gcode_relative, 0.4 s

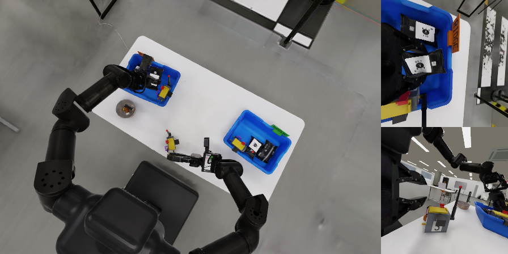R 256 28 127, -38 92 -9, 26 1 -96, 40. L 594 365 53, 45 5 -89, 12 -99 0, 63. Camera 292 -82 1152, 15 9 -98, 52 -85 0

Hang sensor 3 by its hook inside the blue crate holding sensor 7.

T1 G91 G1 X0.0 Y0.0 Z0.0 A0.0 B0.0 C0.0 S41.9
T2 G91 G1 X1.3 Y0.1 Z-11.9 A0.0 B0.0 C0.0 S21.8
